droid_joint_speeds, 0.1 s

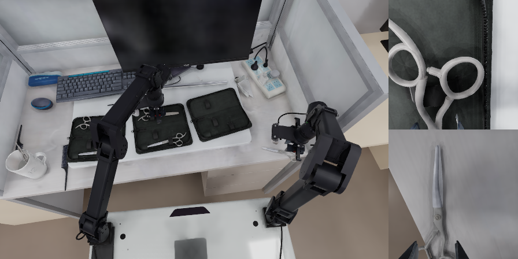R joints -29 94 60 -57 -10 -103, 250 -410 56, 4 17 -99, 96 -29 -1, 31. L joints -28 141 139 -85 -4 -122, 435 89 84, 2 4 -100, 100 8 2, 30. Camera -82 -22 917, 46 -3 -89, -9 -100 -1

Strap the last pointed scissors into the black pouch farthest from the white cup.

[0.00, 0.00, 0.00, 0.00, 0.00, 0.00, 0.66, 0.00, -0.16, 0.14, -0.12, 0.00, 0.06, 0.66]
